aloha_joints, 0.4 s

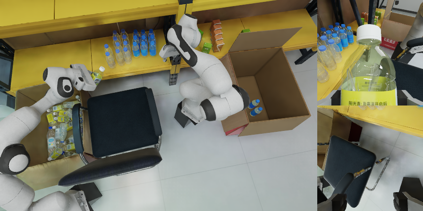R joints -25 -55 8 -158 34 90 21, 253 -499 756, -3 50 -87, -2 -87 -50, 57. L joints -10 37 -47 -92 -19 144 108, 465 -71 713, -15 -69 -71, -99 12 9, 54. Camera -223 -28 1734, 26 -22 -94, -63 -77 0
[-0.180, 0.640, -0.817, -1.599, -0.324, 2.515, 1.880, 0.69, -0.432, -0.964, 0.142, -2.766, 0.591, 1.564, 0.367, 0.73]

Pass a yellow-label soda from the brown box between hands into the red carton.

[-0.239, 0.688, -0.885, -1.618, -0.376, 2.676, 1.924, 0.18, -0.326, -0.982, 0.252, -2.726, 0.727, 1.642, 0.375, 0.75]
